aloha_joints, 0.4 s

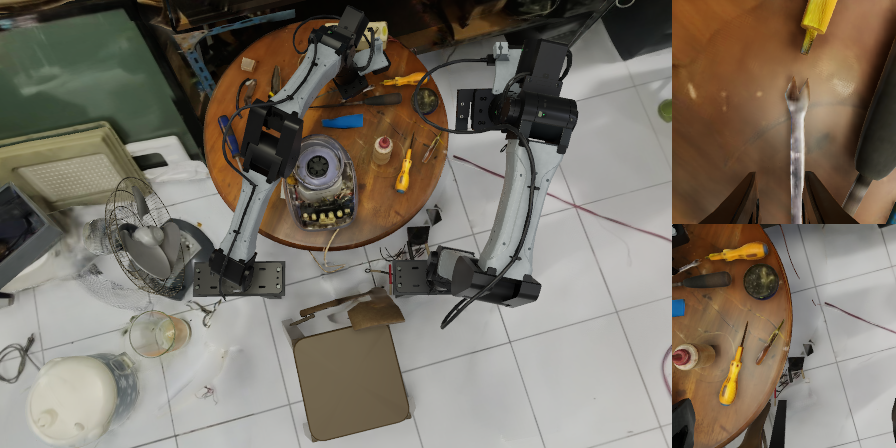R joints -12 77 98 -83 -6 -11, 279 -270 303, 47 2 -88, 2 -100 -1, 98. L joints -27 144 126 -60 10 36, 464 -42 22, 11 -26 -96, -90 -43 1, 24. Camera -89 2 1104, 19 0 -98, -1 -100 0
[-0.478, 2.505, 2.197, -1.039, 0.180, 0.634, 0.24, -0.206, 1.344, 1.706, -1.452, -0.113, -0.197, 1.00]

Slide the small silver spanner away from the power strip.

[-0.486, 2.492, 2.138, -0.992, 0.180, 0.645, 0.24, -0.206, 1.344, 1.706, -1.452, -0.113, -0.197, 1.00]
